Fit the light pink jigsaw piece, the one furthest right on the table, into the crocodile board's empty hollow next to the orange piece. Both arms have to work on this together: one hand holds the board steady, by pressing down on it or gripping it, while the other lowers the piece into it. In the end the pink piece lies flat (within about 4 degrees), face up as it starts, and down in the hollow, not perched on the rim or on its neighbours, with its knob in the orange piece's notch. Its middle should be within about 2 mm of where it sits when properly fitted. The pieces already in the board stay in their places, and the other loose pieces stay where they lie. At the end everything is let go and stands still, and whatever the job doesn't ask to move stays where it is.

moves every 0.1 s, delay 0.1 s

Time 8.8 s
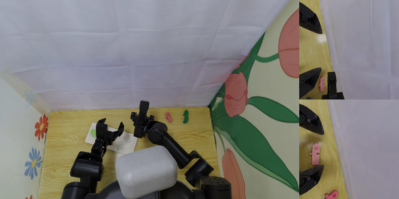C569 R493812348503583556599507484079e556757256 L454791333519554582598499478086e430756199

R496485513511492505500e503506481
R500485513511492505500e504506479
R504486510511491504500e504506477
R510486508510491502500e504505476
R516489504509491500500e504505475
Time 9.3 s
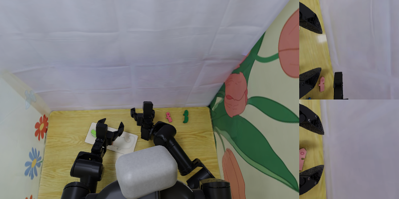C569 R491804354485569571599516504079e558760247 L454791333519554582598499478086e430756199

R521492501508491499500e504504473
R527497495505492497500e504503472
R532501491503493496500e504502473
R536503488501494496500e504501473
R541508483499495495500e504500472
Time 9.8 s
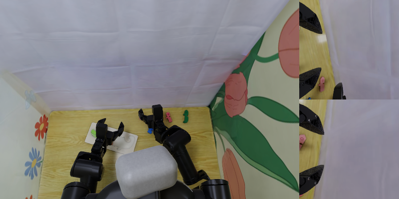C569 R502801353475562574597511523079e561761234 L454791333519554582598499478086e430756199

R545509481498496494500e504499473
R545510477496497494500e504498474
R545510476495498495500e504498476
R543509476495499496500e504497478
R541508476495501496500e503497480
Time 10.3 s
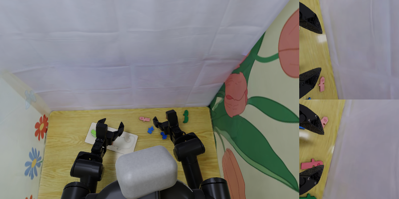C569 R523806343475568569595503531079e563761223 L454791333519554582598499478086e430756199

R536506477495501496500e503497483
R529504481496501497500e502497486
R521503486497501498500e502498490
R513502491e501499493
R507501496e500499497
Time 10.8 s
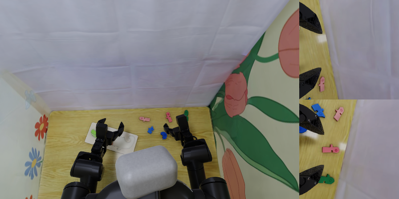C569 R537808334480574564595500530079e564760216 L454791333519554582598499478086e430756199

R503500499
hold
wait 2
L512506503496500502500
L524512505492500503500
L541515511489501502500
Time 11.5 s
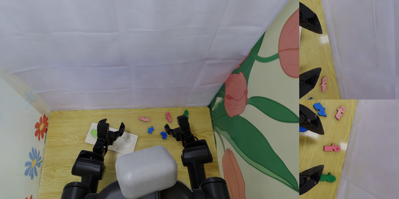C569 R539808334480574564595500530079e564760215 L456793333517559579598500479086e432757203

L549519513487501503500e527514554
L555519515487501503500e533510557
L554520514487501503500
L555520513486501503500
L552521513486501503500
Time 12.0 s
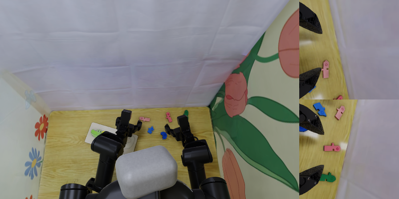C569 R539808334480574564596500530079e564760215 L480805338514577562598500478086e444762229

L542521513487500504500e501489564
L537519512488500504500e501486557
L519518508493501504500
L507517505498501502500
L501511501
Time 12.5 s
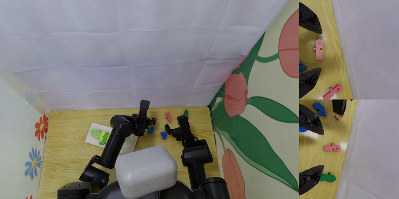C569 R539808334480574564596500530079e564760215 L497814343511587548598499478086e445758253

L499504500e494499504
Le495499504
L498501501
hold
hold
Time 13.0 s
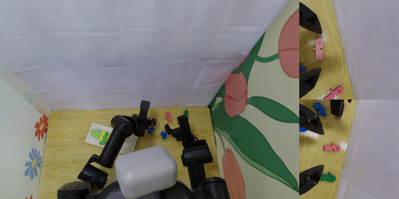C569 R539808334480574564596500530079e564760215 L497816343511587547597500478086e443758253

hold
L497506501
L495512500
L495513499
Re511499502 L498511498e486497507
Re513499502 L500508499e485496509
R503500501 L496506501
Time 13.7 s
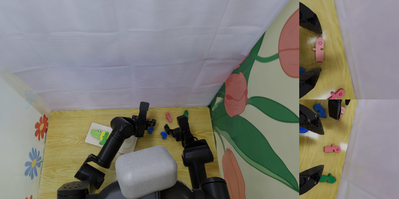C569 R538809334480574564596501529079e566759215 L497820343512587547598499478086e439757254

L499503500
hold
Re508499502 L500501500500500500472e492497507
Re508499502 L500500500500500500472e492497507
R502499501 L498501501500500501477
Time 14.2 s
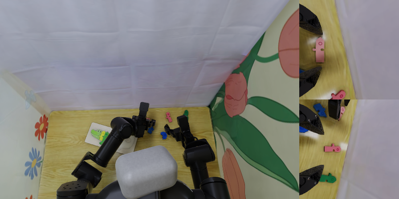C569 R538809334480574564596501529079e568759216 L496822343511587547598499478075e436756256

L501500500500500500490
L500500500500500500492
L500500499500500500492
L501500499500500500492
L500495500
L500490500
L500482499500502500490
L499476499500503500490e490495509
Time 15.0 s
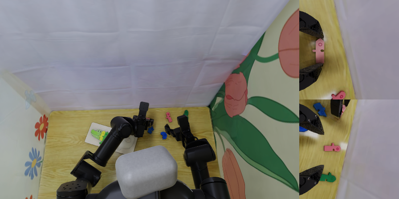C569 R539808334480574564596500530079e569759216 L496819342511588547597500477067e434756257

Re511498502 L493483496501509500490e474492511
Re513498502 L485494493501515501490
R502500501 L481501488500518501490
L483499489501518500490
L481499489501518501490
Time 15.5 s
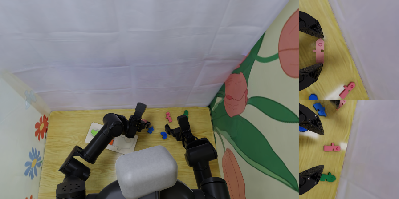C569 R539808334480574564596500530079e573758217 L492814338522588543590498457067e421751260

L482499488501518501490
Re510498502 L482499489501518502490
Re511498502 L482499488500518502490
L482499488500518501490
L482499489501517501490
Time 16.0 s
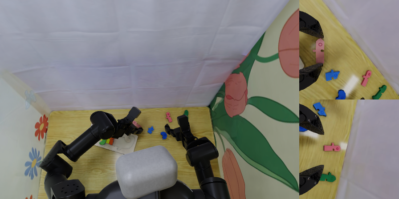C569 R539808334480574564596500529079e575758217 L484814331535588533571499430067e404742263

L482500487501517501490
L483500486501518501490
Re509498502 L482501487500518501490
Re510497502 L483501487500518501490
R488502495500499500487 L482501487500518501490
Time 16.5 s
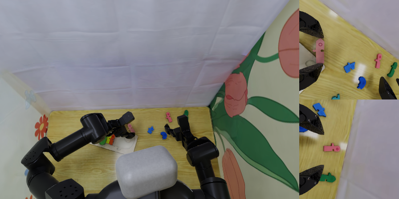C569 R539808334480574564596500529079e576758218 L477814324544587521545499411067e391729263

R473503491499498500487 L482501486500518501490
R456504485498496500476 L482501487500517501490
R447502483499495500482 L483501486500517501490
R442502481499494501475e486503502 L483501487500517500490
R442503481499494501483e487503504 L482501487500517500490
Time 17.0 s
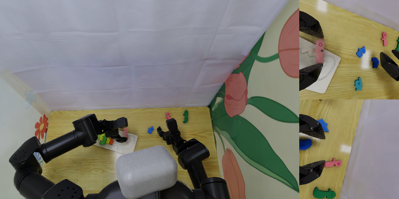C569 R522810328478575562594499534054e571759218 L469814317549587506514499401067e383720262

R444504482499495500476 L481501488500517501490
R442504481498495500483 L481501488500517501490
R442504481498494500475 L482501488500517501490e495497493
R443503482499494500482e482503510 L482501488500517501490e496499494
R451504483499495500475e487502510 L486501490500514500490
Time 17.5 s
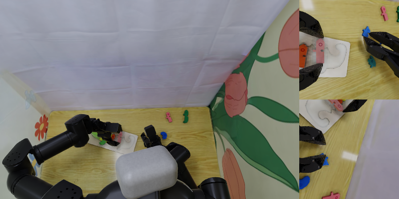C569 R495812318474577558591499541021e562761219 L461814310547587490481499402067e380716259

R458504486499496501482 L486501493500512500490
R475509492499498501491 L491506495500508500490
R488514496 L495511499500503500490
R498511498e508501507 L498508499
R498504498e508501507 L500503499
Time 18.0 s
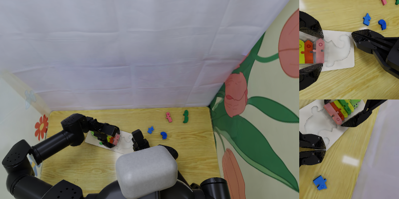C569 R482816313471578556589501545000e558761221 L457816307546587483467499406067e379716259

hold
hold
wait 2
R500502499 L501501499
R500505499 L502502499
R501507499 L502504498
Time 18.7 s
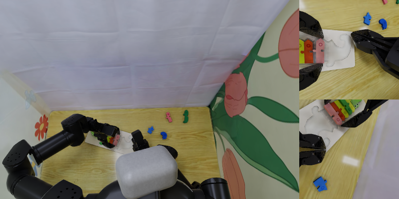C569 R482817313471577556589501545000e560761223 L457816307546587483467499406067e380717259

R501507498e510500508 L501505498
R501505499e512500510 L500506498
R502505501 L500506499
R500503501 L500506500
R500503499 L500505500
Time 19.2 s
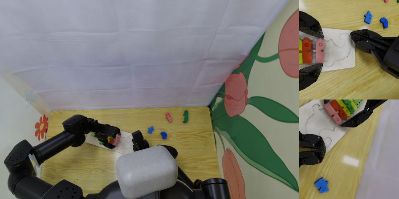C569 R482820313471578556589501545000e563761225 L457819306546587483467499406067e380718259

Re506500506 L500503500
Re506500506
hold
hold
hold
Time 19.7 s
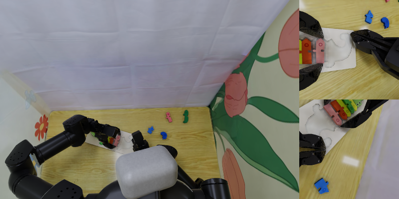C569 R482820313471577556589501545000e564761227 L457820306546587483467499406067e381718259

L498500500
L496500500500499500490
L495500501
L494500502
L495500502
L495500502
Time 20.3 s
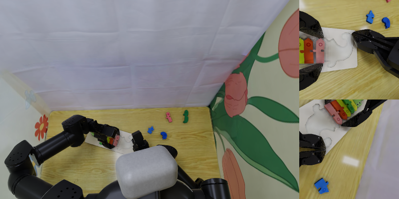C569 R482820313471577556589501545000e565761227 L456820306546587484467500406066e380718259

L496499501
L497499501
L498499501
hold
hold
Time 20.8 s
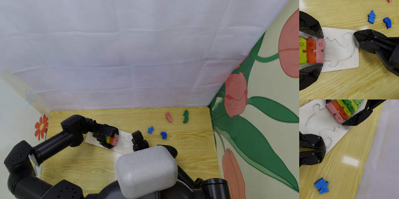C569 R482820313471577556589501545000e565761227 L455820307546587484467499406066e380718258

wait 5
L501501500500499500490
L501502500
L501502500
L501503500
L501504500
L501503499
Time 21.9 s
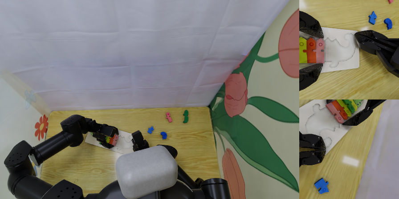C569 R482820313471577556589501545000e565761227 L454821307546587484468499405066e380718258

hold
hold
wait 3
L501501499500500501514
R500499500 L500501499500500501513
L500501499500500500511
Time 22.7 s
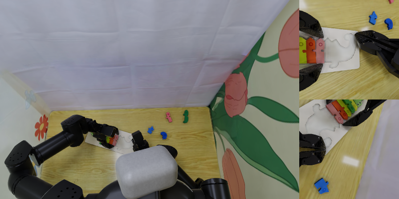C569 R482820313471577556589501545000e565761227 L454821307546588484469499405071e380718259

Re506500508 L500500500500500500505
R500493500e507500509 L500496500
R499488501 L500492500
R497478502 L499480501
R495468504 L499471502
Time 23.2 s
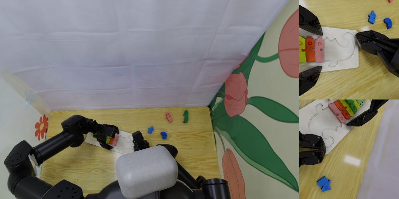C569 R483819311472579555589499546000e566761229 L455819306545588484468499405079e380717258

R496466501 L500470504
R498470495e503500500 L500474502
R498481497e505499502 L500485502
R497490502 L499494502
R495493503
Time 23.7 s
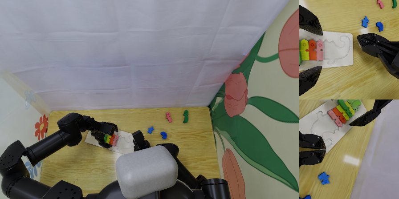C569 R484810310472579555589500545000e567761229 L455809307546588484468499405079e377713257

R495493502
R495493502
R496495501
R497495501
R497495501
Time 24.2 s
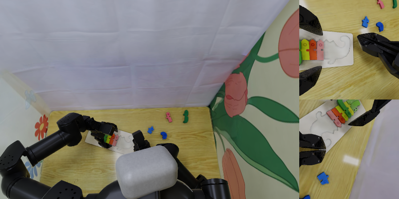C569 R484809310472578556589500545000e566761229 L454809307546588484468499405079e377713256

R497497501
R498498501
R498498501
R498498500
R498498500
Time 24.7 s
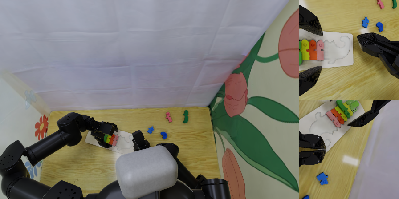C569 R483808310471578556589500545000e566761229 L454809307546588484469499405079e377713256

R498498500
R498498501
R498498501
R499498500
R499498500
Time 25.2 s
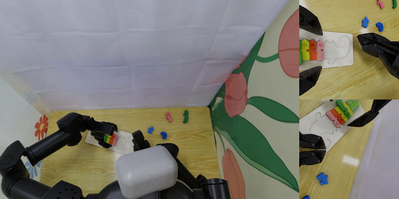C569 R483808310471578556589500545000e566761229 L454809307546588484468499405079e377713256

R499498501
R499499501
R499499500
hold
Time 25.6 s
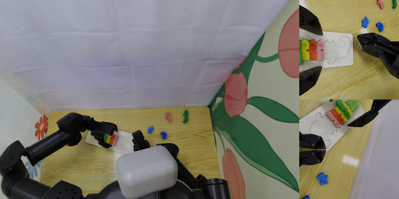C569 R483808310471578556589500545000e566761229 L454809307546588484468499405079e377713256

hold
hold
hold
hold
hold
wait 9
done
